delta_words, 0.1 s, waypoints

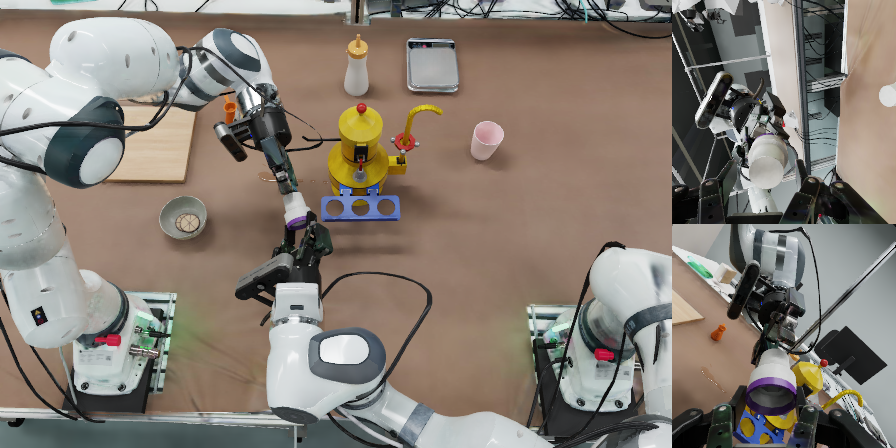R -68 849 415, -3 21 98, 74 -65 16, 50. L -89 841 471, 31 14 -94, 13 97 19, 60. Camera 1158, -1 90 44, 100 1 0

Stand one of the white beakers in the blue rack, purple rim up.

R right 6 near 10 ccw 4 tipright 5 close 40 L left 16 up 9 away 52 cw 1
